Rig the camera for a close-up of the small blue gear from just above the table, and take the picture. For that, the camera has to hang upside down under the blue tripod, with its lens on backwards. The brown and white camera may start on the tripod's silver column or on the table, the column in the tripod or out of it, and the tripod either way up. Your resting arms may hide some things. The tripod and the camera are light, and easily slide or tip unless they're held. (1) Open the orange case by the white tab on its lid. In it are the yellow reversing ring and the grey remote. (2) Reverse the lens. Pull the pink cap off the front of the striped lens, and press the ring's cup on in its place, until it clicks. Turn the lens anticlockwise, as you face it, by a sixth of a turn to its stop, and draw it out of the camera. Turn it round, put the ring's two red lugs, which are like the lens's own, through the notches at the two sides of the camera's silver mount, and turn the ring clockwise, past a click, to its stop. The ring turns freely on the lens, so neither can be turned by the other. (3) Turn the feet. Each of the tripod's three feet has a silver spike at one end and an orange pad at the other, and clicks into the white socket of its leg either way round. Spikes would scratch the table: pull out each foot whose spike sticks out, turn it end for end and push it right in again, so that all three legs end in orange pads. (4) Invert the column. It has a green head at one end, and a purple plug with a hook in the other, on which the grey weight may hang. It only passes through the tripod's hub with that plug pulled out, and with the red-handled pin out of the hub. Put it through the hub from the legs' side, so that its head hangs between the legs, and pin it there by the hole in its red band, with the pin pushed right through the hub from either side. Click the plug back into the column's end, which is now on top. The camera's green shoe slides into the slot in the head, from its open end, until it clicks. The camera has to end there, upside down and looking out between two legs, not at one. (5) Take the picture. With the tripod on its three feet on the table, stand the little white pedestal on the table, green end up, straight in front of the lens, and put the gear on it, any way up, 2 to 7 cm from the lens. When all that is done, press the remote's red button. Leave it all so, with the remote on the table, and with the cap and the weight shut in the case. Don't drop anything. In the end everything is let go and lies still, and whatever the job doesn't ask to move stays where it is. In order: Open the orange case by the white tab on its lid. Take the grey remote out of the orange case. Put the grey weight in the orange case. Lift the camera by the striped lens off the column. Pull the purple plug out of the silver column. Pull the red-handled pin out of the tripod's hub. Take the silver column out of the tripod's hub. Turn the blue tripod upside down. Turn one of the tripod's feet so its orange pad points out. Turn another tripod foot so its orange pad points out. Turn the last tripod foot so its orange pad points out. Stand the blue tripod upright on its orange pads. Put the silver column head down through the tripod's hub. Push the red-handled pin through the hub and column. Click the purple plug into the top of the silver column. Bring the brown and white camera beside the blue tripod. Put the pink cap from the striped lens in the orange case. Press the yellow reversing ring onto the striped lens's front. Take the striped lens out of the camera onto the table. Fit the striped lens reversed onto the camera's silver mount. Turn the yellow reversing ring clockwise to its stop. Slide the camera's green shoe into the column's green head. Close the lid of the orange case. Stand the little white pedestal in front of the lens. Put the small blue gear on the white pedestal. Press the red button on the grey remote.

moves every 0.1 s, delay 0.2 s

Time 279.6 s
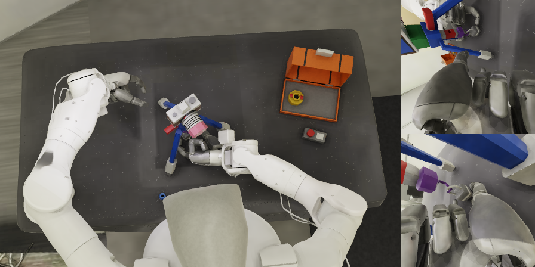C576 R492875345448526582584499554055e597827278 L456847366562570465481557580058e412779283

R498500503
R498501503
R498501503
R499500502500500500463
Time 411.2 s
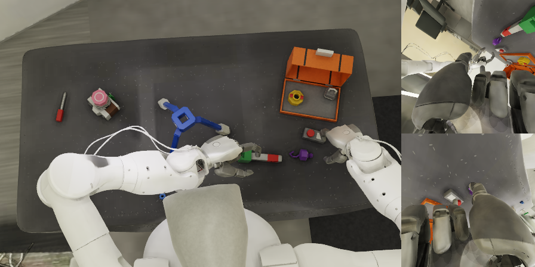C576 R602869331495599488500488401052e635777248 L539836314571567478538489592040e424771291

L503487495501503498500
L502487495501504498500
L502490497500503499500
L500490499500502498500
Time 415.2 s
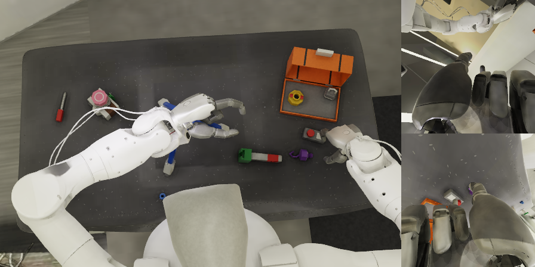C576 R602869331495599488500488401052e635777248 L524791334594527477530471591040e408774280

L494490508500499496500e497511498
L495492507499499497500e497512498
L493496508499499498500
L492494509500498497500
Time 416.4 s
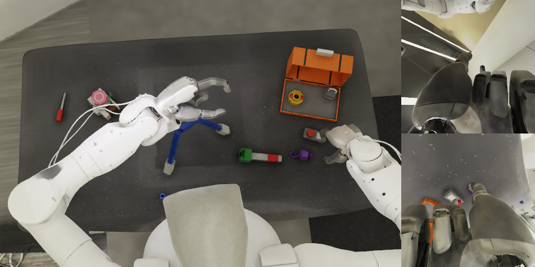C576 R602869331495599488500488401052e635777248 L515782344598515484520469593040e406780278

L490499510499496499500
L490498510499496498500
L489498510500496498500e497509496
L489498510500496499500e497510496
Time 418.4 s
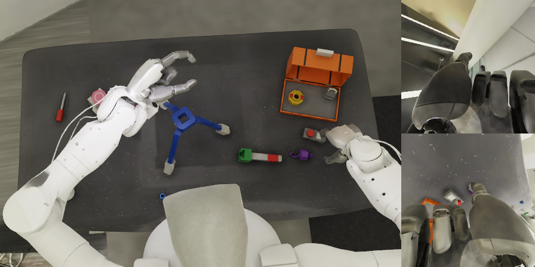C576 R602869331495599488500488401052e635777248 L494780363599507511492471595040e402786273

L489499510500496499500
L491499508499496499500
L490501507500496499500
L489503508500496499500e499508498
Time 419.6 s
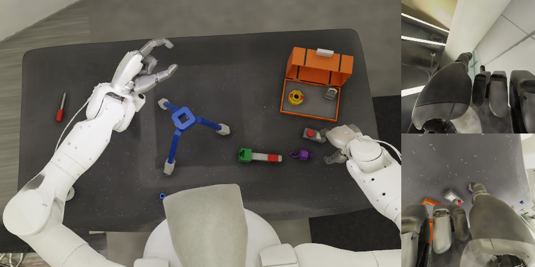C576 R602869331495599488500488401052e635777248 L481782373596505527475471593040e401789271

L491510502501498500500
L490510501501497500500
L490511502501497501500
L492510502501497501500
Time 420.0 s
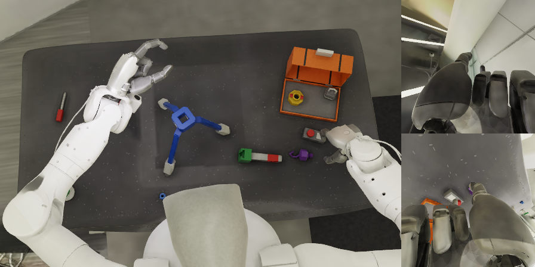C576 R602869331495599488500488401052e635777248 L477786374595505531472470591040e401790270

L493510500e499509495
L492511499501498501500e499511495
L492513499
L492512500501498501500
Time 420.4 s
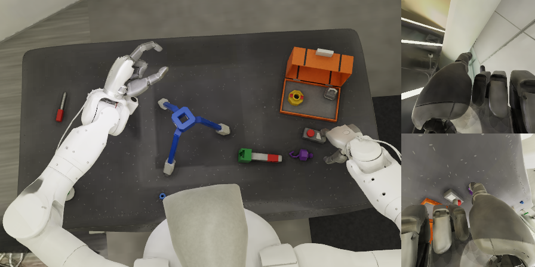C576 R602869331495599488500488401052e635777248 L474791374594506534470468590040e400792269

L492512499
L492512499501498501500
L492512499501498501500
L494511499501498501500
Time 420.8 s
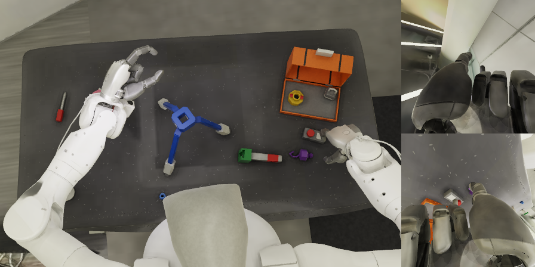C576 R602869331495599488500488401052e635777248 L471796374593506536468466588040e400795267

L494511500501498501500
L493512499501498501500e501511495
L492512499501498501500e501512494
L492514499501498501500
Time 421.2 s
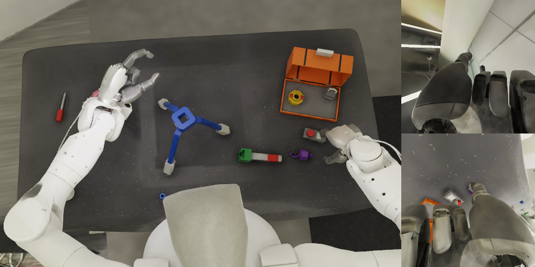C576 R602869331495599488500488401052e635777248 L468800373592507539466464587040e399796266

L493512499
L493512499501499501500
L494512499501498501500
L494511499
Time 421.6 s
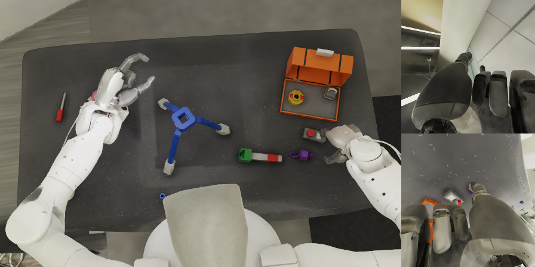C576 R602869331495599488500488401052e635777248 L465806373591508541465462586040e400800264

L496511498501498501500e501511495
L497512497e502513493
L497515496501498501500
L497514496
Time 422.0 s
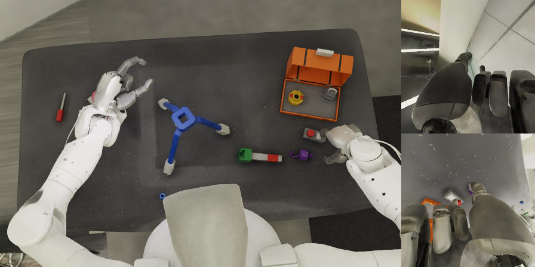C576 R602869331495599488500488401052e635777248 L463810372590508544463461584040e400803263

L497514496501498501500
L497514496501497501500
L498512496
L501511495500498500500e502511493
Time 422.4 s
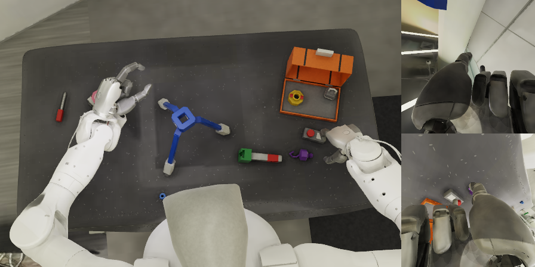C576 R602869331495599488500488401052e635777248 L461816371588509547460459582040e400806261

L502512494e503513492
L503514493500498500500
L504512493501498501500
L504512493
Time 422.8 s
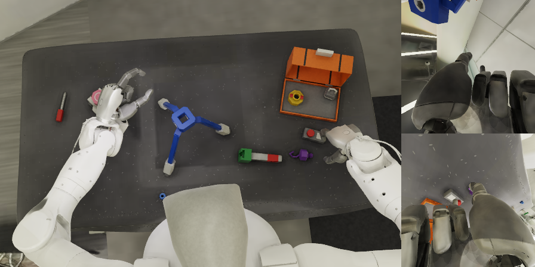C576 R602869331495599488500488401052e635777248 L462821368587509549458458581040e401809259

L503512494501498500500
L504512494
L503509495500499501500e503510493
L503508495500498501500e503511492
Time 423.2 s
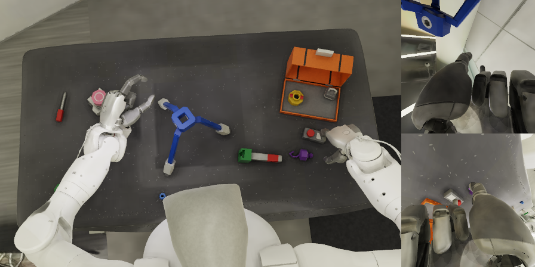C576 R602869331495599488500488401052e635777248 L463826366585509552457457579040e402812257

L504511493
L505512493500498500500
L505511493
L506511493500498500500
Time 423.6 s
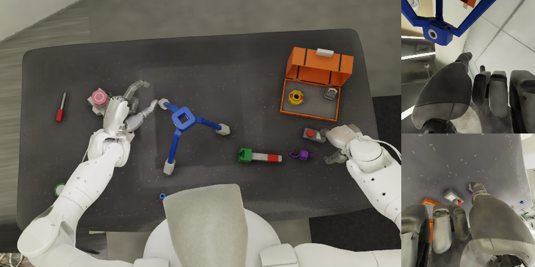C576 R602869331495599488500488401052e635777248 L465830363584510554455456578040e403815255

L506511493e506512492
L505512493501498500500e507514491
L504512493
L504509494
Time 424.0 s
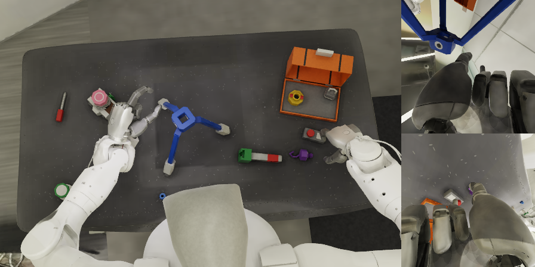C576 R602869331495599488500488401052e635777248 L467835360582509556453455576040e404818253

L504508495500499500500
L504508495500498501500
L503507496e506511491
L502506496e508513490
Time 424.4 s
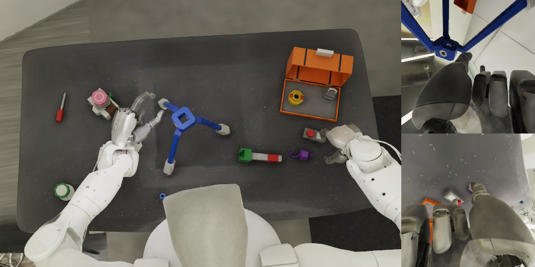C576 R602869331495599488500488401052e635777248 L469838358581510558452455575040e406821251

L503507496500499499500
L503506497
L502505497
L502504497500499500500
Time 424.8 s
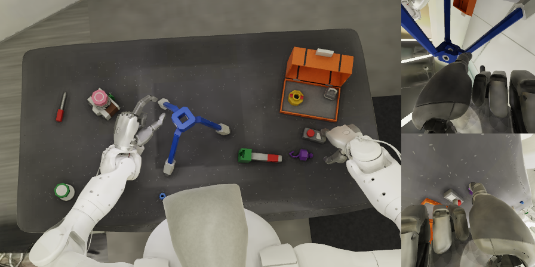C576 R602869331495599488500488401052e635777248 L470841357581509559451455574040e408824248

L502503497e506508492
L502503498e507510491
L502505498
L501504498
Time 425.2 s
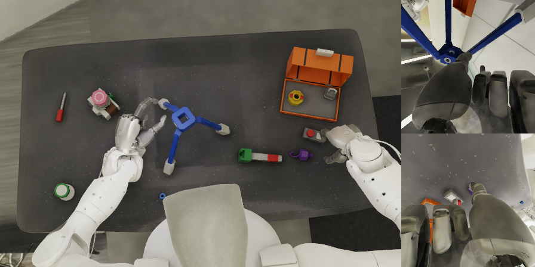C576 R602869331495599488500488401052e635777248 L470842355580509559450454574040e409826247

L501503498500499501500
L501502498
L501503498e507508493
L501503498e508510492
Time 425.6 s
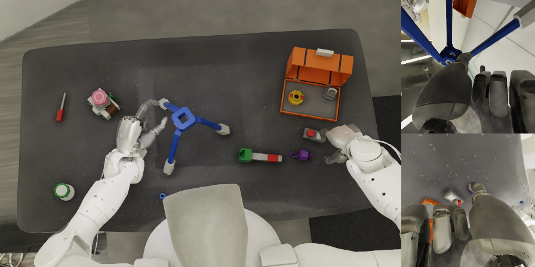C576 R602869331495599488500488401052e635777248 L471843355579510560450454574040e410828245

L502504498
L502503499
L502503498500499500500
L501503498
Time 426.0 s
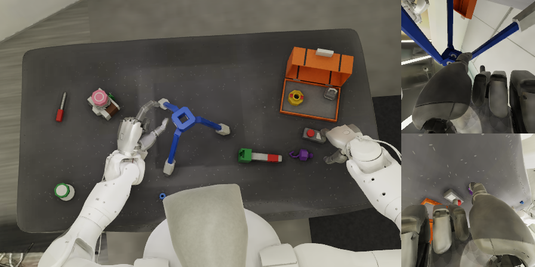C576 R602869331495599488500488401052e635777248 L471845354579510560450454574040e412830243

hold
Le504504497
Le504504497
hold
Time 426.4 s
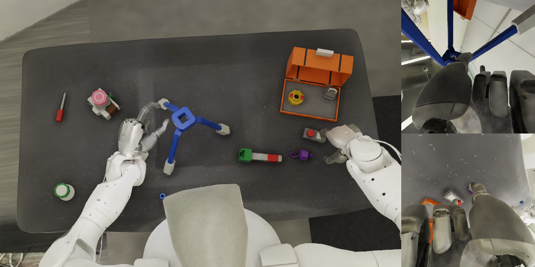C576 R602869331495599488500488401052e635777248 L471845354579510561450454573040e412831243

hold
hold
L503500503500500500494
L506501505500500500494
L507500505
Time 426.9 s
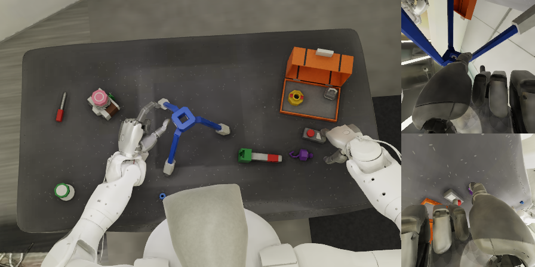C576 R602869331495599488500488401052e635777248 L472846354579510561449454573037e414832243

L506500505
L505500505e509506502
L504500504e509506501
L504501503
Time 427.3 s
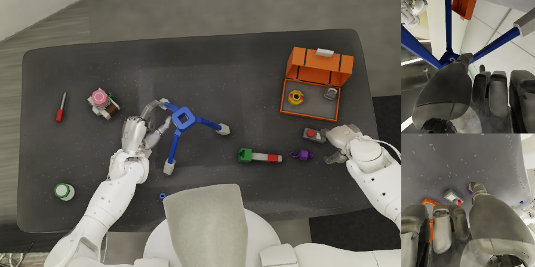C576 R602869331495599488500488401052e635777248 L474846356579510561450454573034e416833244

L504501503501500500500
L504500503
L503499502
L502500501
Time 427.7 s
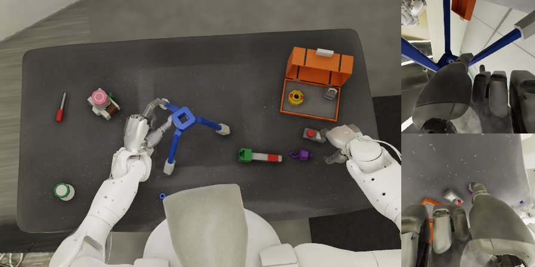C576 R602869331495599488500488401052e635777248 L476846357579509561450454573034e418834245

L502500502
L502500502
L502500502
L503500503e507504500
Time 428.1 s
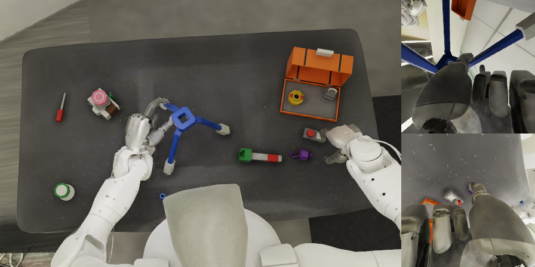C576 R602869331495599488500488401052e635777248 L477846358579509561450454573034e419835246

L503500503e507504500
L503500502
L503500502
L503500502
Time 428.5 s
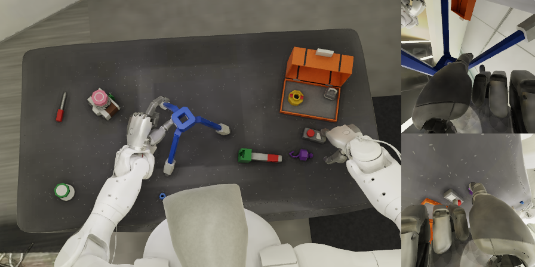C576 R602869331495599488500488401052e635777248 L478846359579509561449453573034e421836246

L503500502
L502500501500500500466
L500500501500500500466
L500500500500500500488
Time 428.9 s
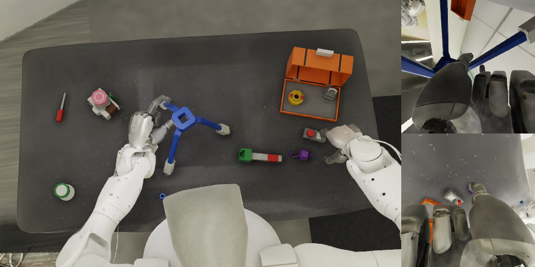C576 R602869331495599488500488401052e635777248 L479846360579509561450453573014e422836247

L500500500500500500488
L500500500500500500488
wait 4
L500494500
L500488500500501499490
L500485500
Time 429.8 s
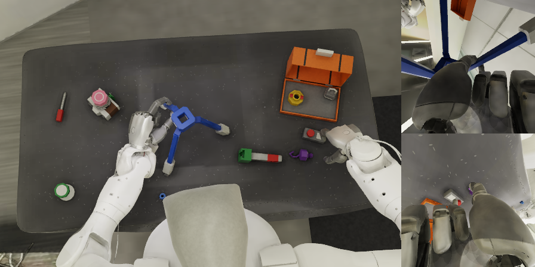C576 R602869331495599488500488401052e635777248 L479846360579510561450454573014e421835247

L499484500
L499488500500500499490
L501489499496504495490
L503488498492507491490
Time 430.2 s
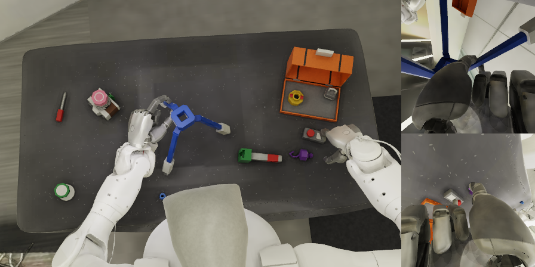C576 R602869331495599488500488401052e635777248 L479840360580509560450454573014e419834246

L502488498490508489490
L503490497490509488490
L503491496490510487490
L503490496490510487490
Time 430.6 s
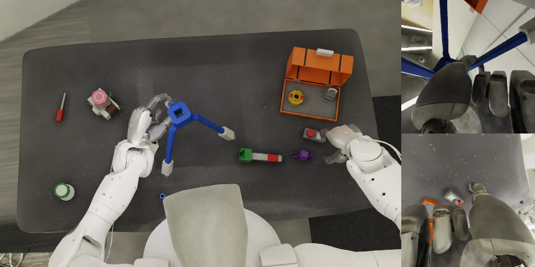C576 R602869331495599488500488401052e635777248 L480836359587503549454473585014e417833246

L503489497490509488490
L504490497490509488490
L504490497490509487490
L503490497490509487490
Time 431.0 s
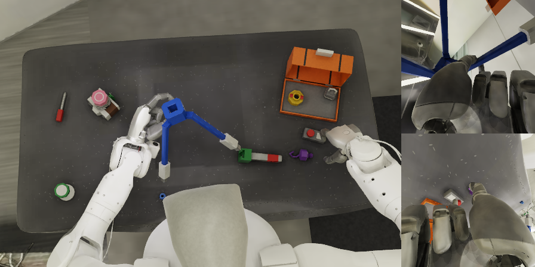C576 R602869331495599488500488401052e635777248 L482832357593493536464495593014e416833246

L504490497490510488490
L504490497490510488490
L503490497490509488490
L503490496490509488490
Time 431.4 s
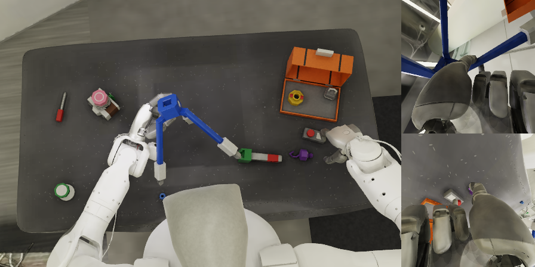C576 R602869331495599488500488401052e635777248 L484829356595480524478516596014e416833246

L503493497489507489490
L503495498487506490490
L503499499485505492490
L502502500484503494490
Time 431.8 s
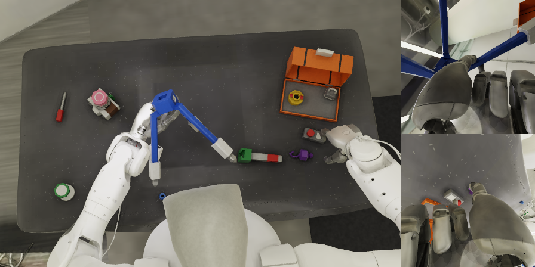C576 R602869331495599488500488401052e635777248 L485826354593468519493535593014e416833246

L501504500483502495490
L501505500482502496490
L501505500482502496490
L501505500482501496490
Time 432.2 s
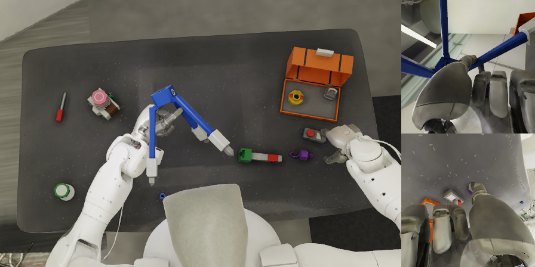C576 R602869331495599488500488401052e635777248 L486828354591467523500558581014e415832244

L501505500483501496490
L501505500483502496490e493493504
L501504501482502496490e491491506
L501503501482502496490
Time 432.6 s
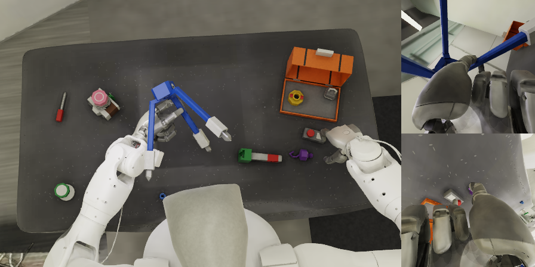C576 R602869331495599488500488401052e635777248 L487831354590468530507578562014e414831244

L502502499483501495490
L503501499483499494490
L504500498483498494490e488486507
L505498496483498493490e485483508
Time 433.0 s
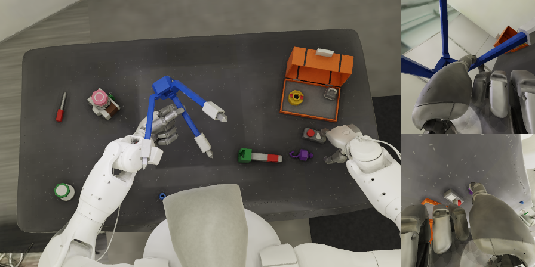C576 R602869331495599488500488401052e635777248 L488832354588471537513591539014e411828246

L502496497484497494490
L505496495484497494490
L505496495484496493490
L506497495483496493490e492489507
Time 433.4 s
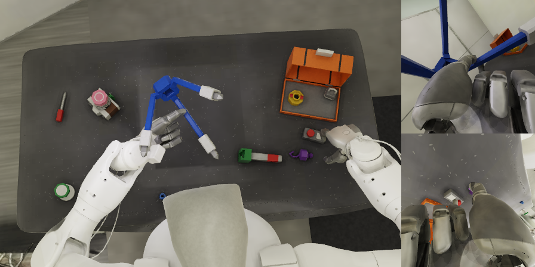C576 R602869331495599488500488401052e635777248 L490832352584474548521596516014e408825248

L506497495483497493490e490486510
L503496497484497494490
L505496496484497493490
L506496496484496493490
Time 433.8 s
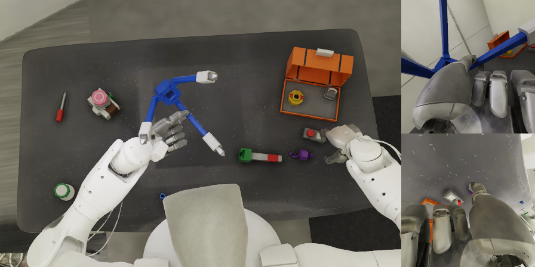C576 R602869331495599488500488401052e635777248 L492831350578479559531595492014e407823250

L506497495483496493490e498494508
L506496495483497493490e496492509
L503496497484497494490
L505496496484497493490
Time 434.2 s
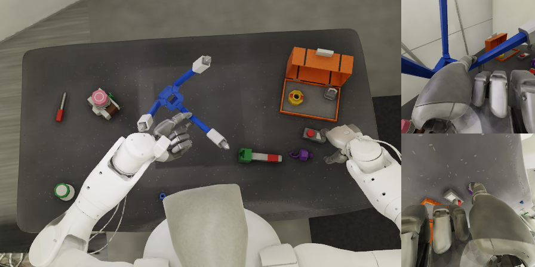C576 R602869331495599488500488401052e635777248 L494830348573488567542586470014e408823252

L507502497487495492490
L508508498489494493490
L506508498492496495490e499498502
L504508499496497496490
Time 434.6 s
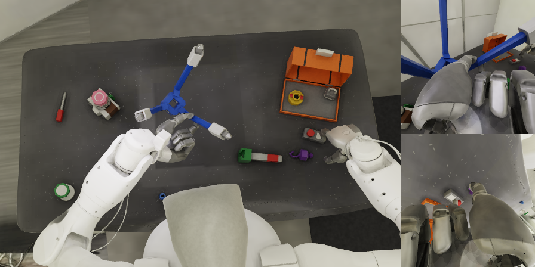C576 R602869331495599488500488401052e635777248 L497832346568495574553573456014e410824253

L505510500498496496490
L507512500498496495490
L506512500498496495490e497496501
L506512500497496496490e494492503
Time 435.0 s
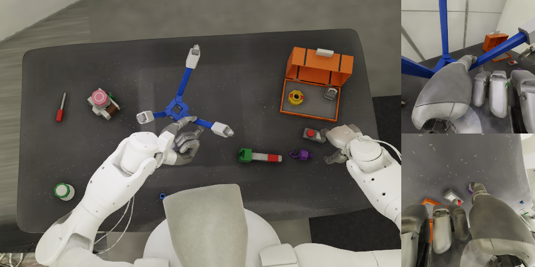C576 R602869331495599488500488401052e635777248 L499836346563495577559567456014e411825253

L502509501498496497490
L504509500499496496490
L505511500499496496490
L506512500499496496490e499498503
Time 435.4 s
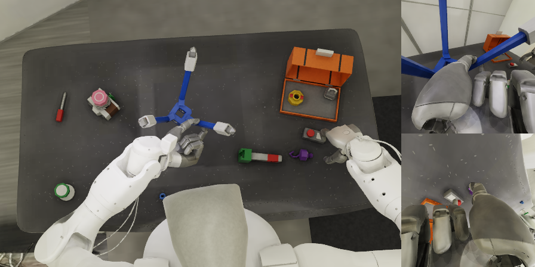C576 R602869331495599488500488401052e635777248 L501841345559494581566562457014e411825253

L506512501499496496490e498497504
L503511502499496497490
L505511500499497497490
L505510500499497497490
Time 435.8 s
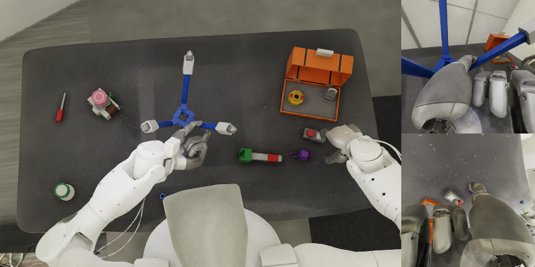C576 R602869331495599488500488401052e635777248 L503847345554493584571558460014e412826252

L503505500499498498490
L503505500500498498490
L503506501500497497490
L504507500499497497490
